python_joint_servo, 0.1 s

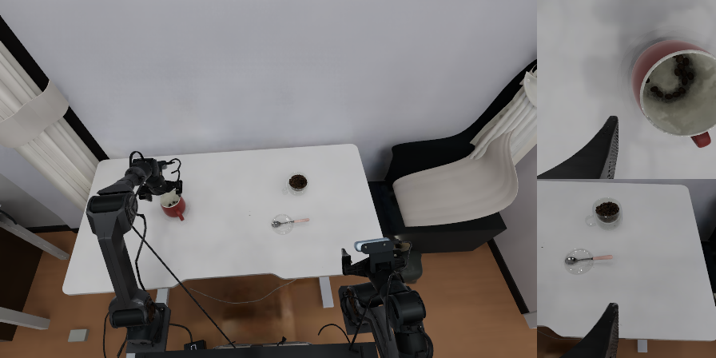R joints 5 2 -26 -3 67 3, 102 -306 344, 76 3 -64, 6 -100 2, 100. L joints 3 126 -86 3 46 -7, 442 319 135, 11 1 -99, 10 -100 0, 100. Camera -163 -49 1139, 54 -2 -84, -7 -100 -2
right.servo_j([0.083, 0.039, -0.452, -0.061, 1.173, 0.054])
right.gripper.move(0.100)
left.servo_j([0.049, 2.205, -1.498, 0.050, 0.801, -0.121])
left.gripper.move(0.100)

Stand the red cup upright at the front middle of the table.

left.servo_j([0.042, 2.286, -1.502, 0.058, 0.721, -0.137])
